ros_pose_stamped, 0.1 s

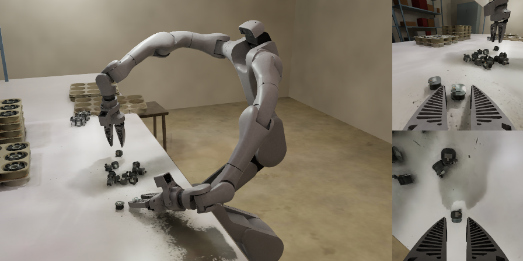R 427 -213 73, -11 -15 -98, 81 -58 0, 46. L 444 261 19, 48 -80 -36, -86 -52 0, 57. Base. Camera 746 1665 820, -34 -88 -34, -93 36 0
right_pose: {position: {x: 0.4271, y: -0.2131, z: 0.0725}, orientation: {x: 0.885, y: 0.456, z: -0.084, w: 0.041}}
right_gripper: {position: 0.0456}
left_pose: {position: {x: 0.4440, y: 0.2611, z: 0.0185}, orientation: {x: 0.719, y: -0.405, z: 0.492, w: 0.279}}
left_gripper: {position: 0.0569}
base: {forward: 0.0000, left: 0.0000, turn_left: 0.000}

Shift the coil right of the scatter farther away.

right_pose: {position: {x: 0.4258, y: -0.2142, z: 0.0703}, orientation: {x: 0.885, y: 0.456, z: -0.089, w: 0.044}}
right_gripper: {position: 0.0455}
left_pose: {position: {x: 0.4419, y: 0.2588, z: 0.0218}, orientation: {x: 0.717, y: -0.405, z: 0.493, w: 0.282}}
left_gripper: {position: 0.0578}
base: {forward: -0.0001, left: 0.0000, turn_left: 0.000}
